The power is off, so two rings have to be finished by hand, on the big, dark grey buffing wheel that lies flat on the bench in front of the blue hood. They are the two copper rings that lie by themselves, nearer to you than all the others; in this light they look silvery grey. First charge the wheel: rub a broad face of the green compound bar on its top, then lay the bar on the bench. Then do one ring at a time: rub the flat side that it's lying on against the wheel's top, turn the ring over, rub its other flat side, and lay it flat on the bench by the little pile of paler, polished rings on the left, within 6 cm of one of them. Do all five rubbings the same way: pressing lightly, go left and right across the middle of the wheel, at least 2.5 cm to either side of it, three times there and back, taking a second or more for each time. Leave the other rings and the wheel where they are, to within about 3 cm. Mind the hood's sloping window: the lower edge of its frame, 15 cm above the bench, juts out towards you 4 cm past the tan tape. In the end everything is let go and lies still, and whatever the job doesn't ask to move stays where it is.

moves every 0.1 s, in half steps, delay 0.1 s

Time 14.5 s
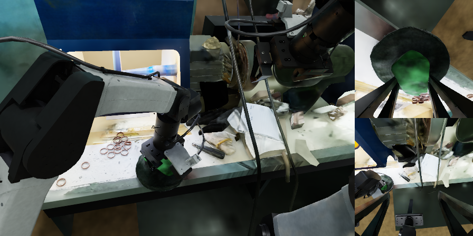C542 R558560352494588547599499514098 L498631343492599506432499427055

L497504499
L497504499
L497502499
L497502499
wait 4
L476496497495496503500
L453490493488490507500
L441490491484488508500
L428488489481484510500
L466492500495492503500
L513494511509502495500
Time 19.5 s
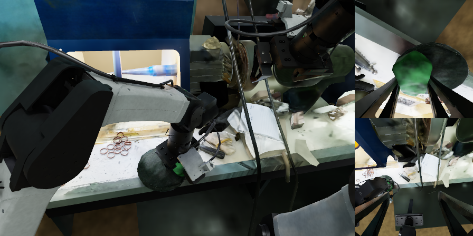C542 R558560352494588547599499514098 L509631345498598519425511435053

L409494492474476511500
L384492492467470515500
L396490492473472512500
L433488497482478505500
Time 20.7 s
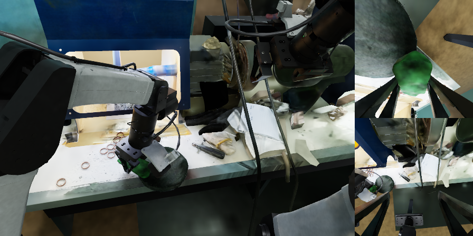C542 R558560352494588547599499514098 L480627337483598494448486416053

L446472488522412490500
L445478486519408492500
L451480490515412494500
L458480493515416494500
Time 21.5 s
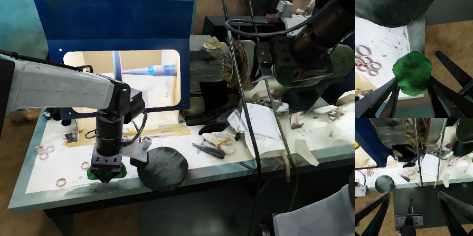C542 R558560352494588547599499514098 L463627330484598493514495401053

L506472511511488492500
L506474511510490493500
L506472511510492493500
L507472512510492490500
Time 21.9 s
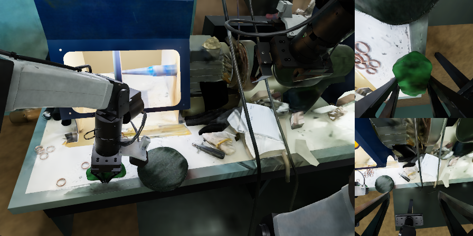C542 R558560352494588547599499514098 L463627330484598493518496402053

L507476512510494493500
L505484509506496494500
L505494504
L503498505
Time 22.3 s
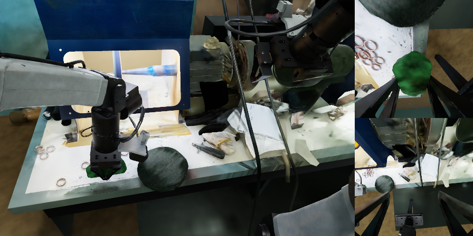C542 R558560352494588547599499514098 L463625331487599495521498402053

L503496505
L502498504
L502496504
L502496504
L502498504
L502498504
L502498504
hold
L502498504
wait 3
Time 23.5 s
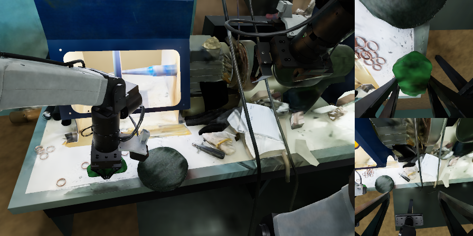C542 R558560352494588547599499514098 L464624331488599496521499402053

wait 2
L500506500
L500512500
L499528498
L496544493
L492562484493500504500
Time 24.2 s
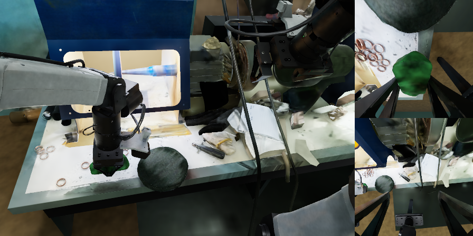C542 R558560352494588547599499514098 L465625334490600501521503402053

L487576471486500508500
L485574467484500508500
L484566466484500508500
L485552467486500508500
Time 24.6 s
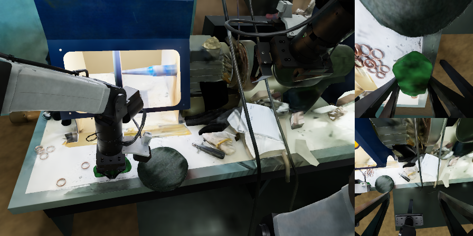C542 R558560352494588547599499514098 L466631335491600502521504402053

L486542469486500508500
L487538471486500508524
L487536471486500508524
L487536471486500508513
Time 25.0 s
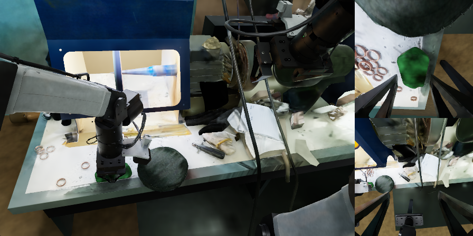C542 R558560352494588547599499514098 L465632335491600502521504402069

L487536471486500508500
L487536471486500508500
L487530475489500506500
R493504499501496497500 L492516484493500504500
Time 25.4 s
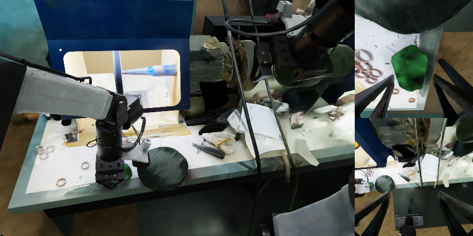C542 R558560352494588547599499514098 L464635333489599498521501402075

R486508499500490496500 L496506493
R467518497500476491500 L499498498
R451524497503464485500 L499492498
R427536491504444478492 L498480501
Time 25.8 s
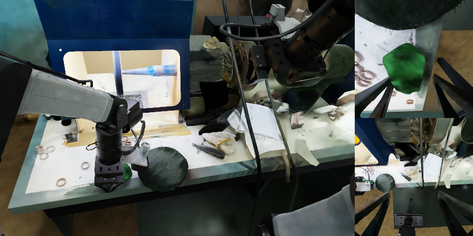C542 R555562352492589545598498521098 L464637332488599497521499402075

R414542487505432470492 L499466503
R401550485506420465490 L502450508
R395556486506414460494 L508436519509500495500
R392560485507410458492 L511426524512500493500
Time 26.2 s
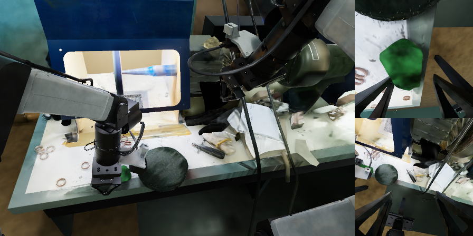C542 R539571351487590541582487556086 L462635329486599491521495402075

R391562488507408458494 L508420523512500493500
R391570491506406456492 L490422519514500492500
R392574492505406454494 L471428513513500491500
R392572492505404454492 L436434503513500486495
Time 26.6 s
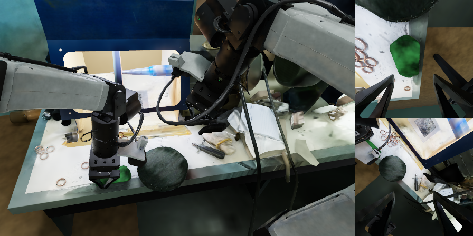C542 R519581348484592536541473587076 L461627329486599492522496403075

R390572493506404456494 L410442489511502483495
R387570492507402458492 L390454473508506482492
R384562494508400460494 L386460466506510481494
R377552500510400463492 L385464464506512481493
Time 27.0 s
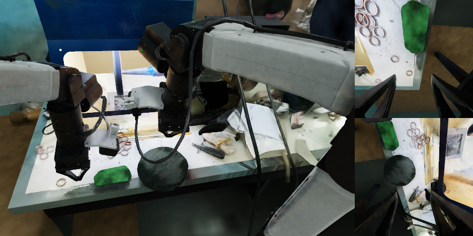C542 R501595345489596527486472595066 L445619328493600497529499404067

R375546504511398465494 L387464463506516481495
R372548503509398466491 L388464465507518480493
R374550502509398466494 L390466464509520479495
R376554498508400464492 L390466468509520479493
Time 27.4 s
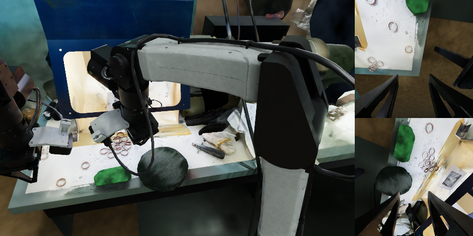C542 R480606345494597524436478574055 L423615321502600497533497406058

R382556495508400464495 L389460475515520481495
R389558496506410469494 L397456489518520483494
R396560497505420472500 L403462493517520484500
R410558498505440479500 L432470500513518491500
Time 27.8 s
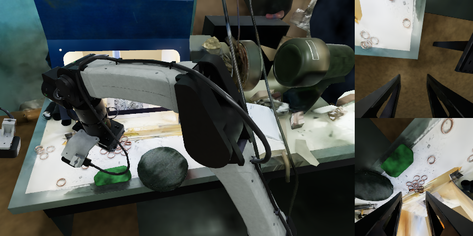C542 R461617344499597523407491535047 L403612314512599499533495406050

R419556498505454484500 L453476505512516496500
R440546498506470490500 L480478509510512497500
R453538498506482494500 L490480510508508498500
R470524498505490497500 L495482512509506500500
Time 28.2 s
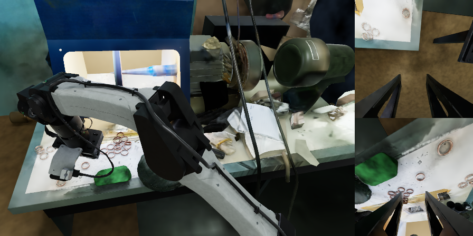C542 R449627344502597523401499514046 L396610313515599500529495404049

R477516499504494498500 L495484512509506500500
R487508498504494498500 L496484509509504500500
R490506498 L496484509507504501500
R494504497 L498486508506502499500
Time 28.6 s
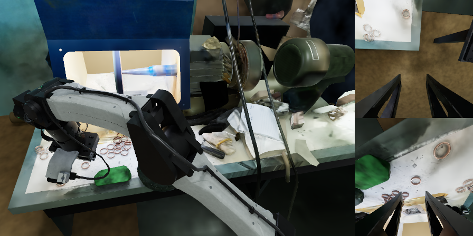C542 R447629344502597524401499512046 L396610314516599501527496404049

R494504497 L498488505
R494504497 L499494503
R494504497
R494504497
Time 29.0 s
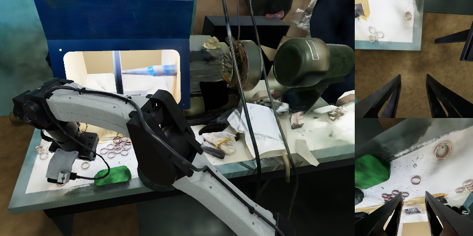C542 R446629344502597524401499511046 L396608315516599503527499404049

R495502498
hold
hold
hold
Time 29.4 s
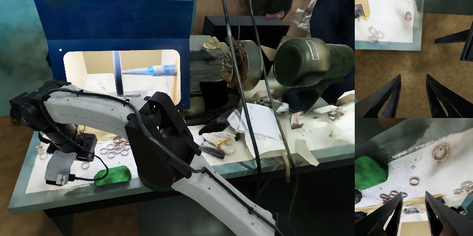C542 R445629344502597525400499510046 L396608315516599503527499404049

hold
R502502499496498500500
R501506497494496501500
R503514496489492501495
R503522496485488501495
R506532494484488500500
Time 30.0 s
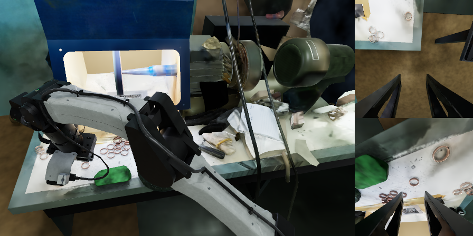C542 R445629343501597525400500507043 L396608315516599503527499404049

R505540493484488500500
R510544497485494497500
R512542501487498498500
R511534503490502498500
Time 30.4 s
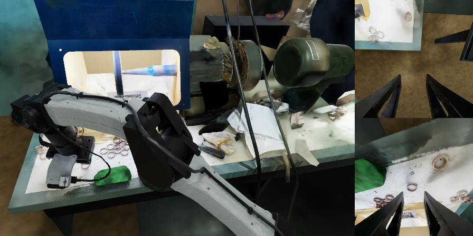C542 R444633342500598520400500500042 L396608315516599503527499404049

R512524505493502499500
R514520504493504499500
R514518504493504499500
R514516504493504499500
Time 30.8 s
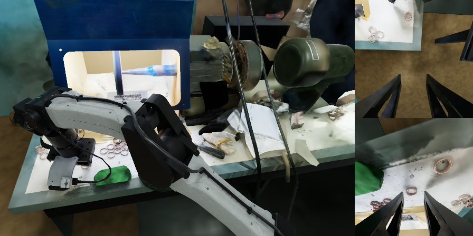C542 R444635342499598520400500499042 L396608315516599503527499404049

R512514505493504499500
R512514505495504498500
R511512503495502498500
R507510501
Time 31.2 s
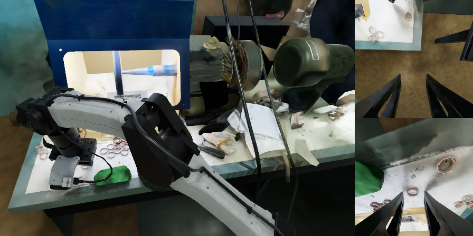C542 R445636342500598518400500501042 L396608315516599503527499404049

R504504498
hold
hold
hold
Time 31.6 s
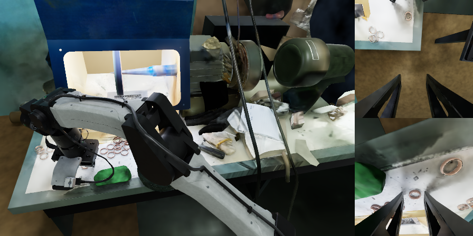C542 R446637342501599516400500501042 L396608315516599503527499404049

hold
R499498503
R497498504
R498498505503502501500
R498498508
R499498507
R499498507
R498498505
R498498505
R498498505
R498498505
R497498504
R497498504
R497498504
R496498502
R497498504
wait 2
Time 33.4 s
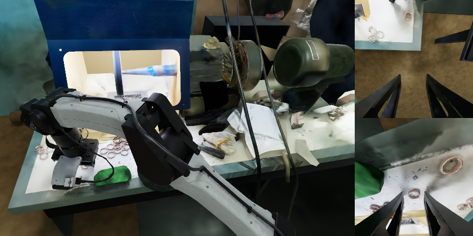C542 R445637343500599516400500501042 L396608315516599503527499404049

hold
hold
R500498500500500500495
R500498500500500500495
R502498499500500500494
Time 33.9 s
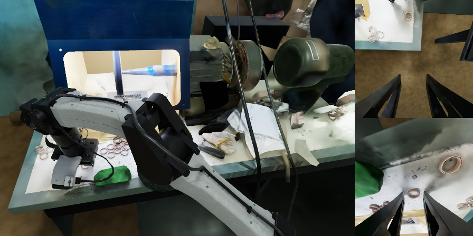C542 R445637343500599517400500501038 L396608315516599503527499404049

R502500499500500500494
R502500499500500500494
R502500499500500500494
R502500499500500500494
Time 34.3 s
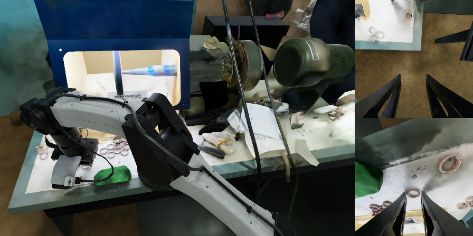C542 R445637343500599517400500501030 L396608315516599503527499404049

R502500499500500500494
R502500499500500500494
R504500498500500500494
R504500498500500500494
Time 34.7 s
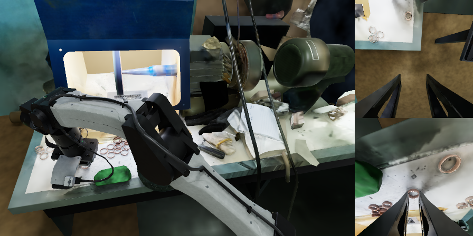C542 R445637343499599517400499501022 L396608315516599503527499404049

R504500498499500498495
R504500498499500498495
R504490498499500498507
R504480498
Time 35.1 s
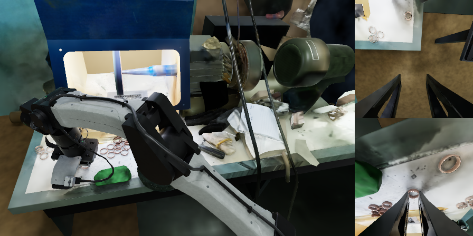C542 R445637343499599517400499501022 L396608315516599503527499404049

R510454497
R513428495499502503500
R532410496501508506500
R546394501504514512500
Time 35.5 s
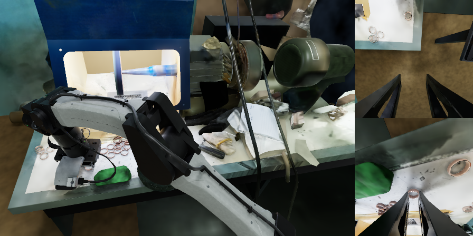C542 R449635342505599515400504502022 L396608315516599503527499404049

R579404499505522513500
R599428499507528512500
R621454497504534507500
R627466496502536504500
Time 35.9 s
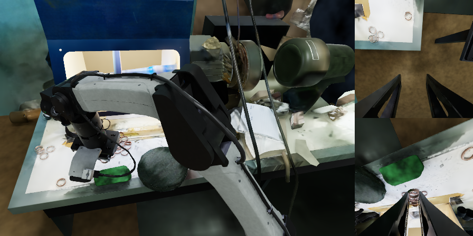C542 R464625341504599516401502513022 L396608315516599503527499404049

R626468498503536505500
R624468499504536507500
R617470499504534507500
R611476500504534507500
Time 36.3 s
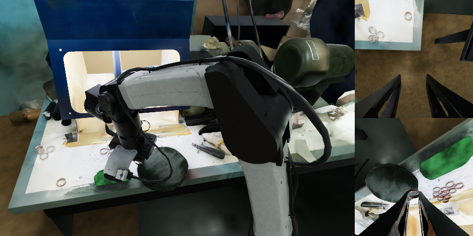C542 R488623340508599514406503533022 L396608315516599503527499404049

R580494505506526506500
R555510509505520504500
R520528512505510504500
R502538512502506504500
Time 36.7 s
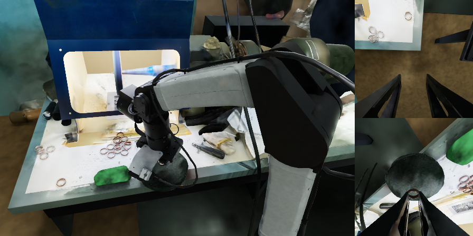C542 R502625340509599514411502546022 L396608315516599503527499404049

R492532511
R494534506
R500530500
R499520498
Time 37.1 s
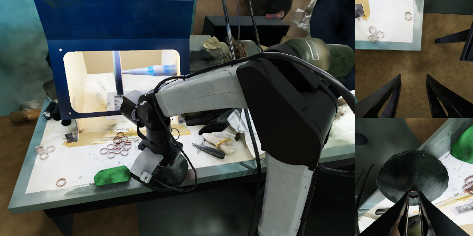C542 R502630342507599515412499548022 L396608315516599503527499404049

R497512499
R496508502
R497508499
R497508499
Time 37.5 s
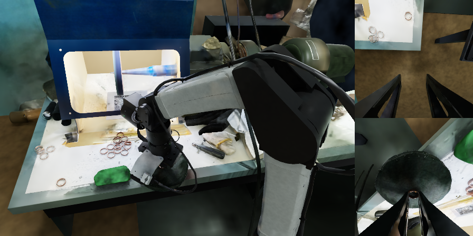C542 R502631342508599515412499548022 L396608315516599503527499404049

R497508499
R497506499
R497504499
R498504501
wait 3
R464494497504492512500
R428486493509486520500
R416486491509484525500
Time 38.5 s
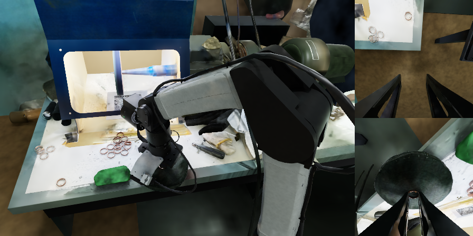C542 R502632342508599515412500548022 L396608315516599503527499404049

R405484483507482530500
R435488485501488522500
R475492484492496511500
R536492495489508492500
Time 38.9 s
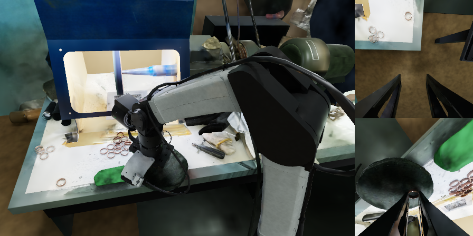C542 R494631343500598522410490543022 L396608315516599503527499404049

R576492507488516482500
R600492510487522475500
R607490513489522472500
R577490509495514478500
